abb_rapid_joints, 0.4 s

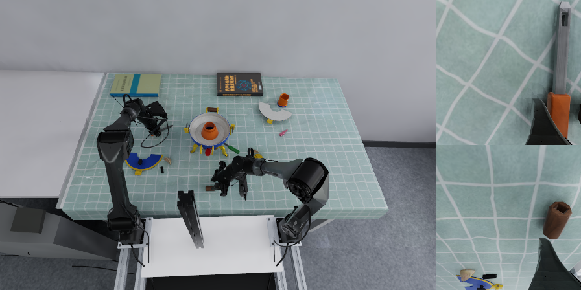R joints 47 96 -42 45 25 99, 172 -11 55, -1 50 -87, -100 -3 0, 30. L joints 0 128 -97 -13 56 68, 469 276 18, 12 -18 -98, -86 -52 -1, 33. Camera -194 -8 968, 52 -2 -85, -1 -100 2
T_ROB_R: MoveAbsJ [47.0,96.1,-42.5,45.3,25.5,98.7], vmax, fine, tool0;
T_ROB_R: g_MoveTo 30.2;
T_ROB_L: MoveAbsJ [0.3,127.9,-96.6,-13.3,56.3,67.5], vmax, fine, tool0;
T_ROB_L: g_MoveTo 33.3;

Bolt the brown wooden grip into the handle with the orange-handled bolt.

T_ROB_R: g_MoveTo 30.9;
T_ROB_L: MoveAbsJ [0.4,128.0,-96.6,-14.0,56.3,67.9], vmax, fine, tool0;
T_ROB_L: g_MoveTo 0.0;
